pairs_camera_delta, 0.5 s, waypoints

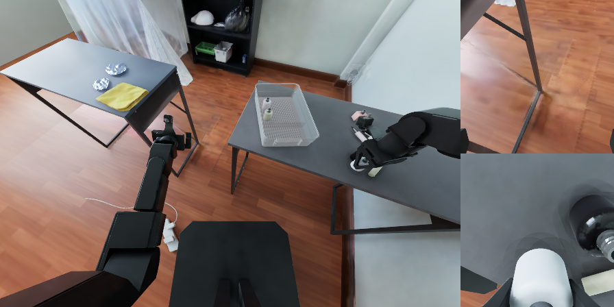R 398 33 439, 1 54 84, 98 -18 11, 35. L -235 -85 638, -7 -48 87, 99 6 12, 99. Base. Camera 439, 1 -50 -87

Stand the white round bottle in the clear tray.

R: position x=-31 y=-48 z=-17 rotation rx=+1.6 ry=-4.3 rz=-5.7 grip=-7 | base forward=+0 left=+0 turn_left=+0.0
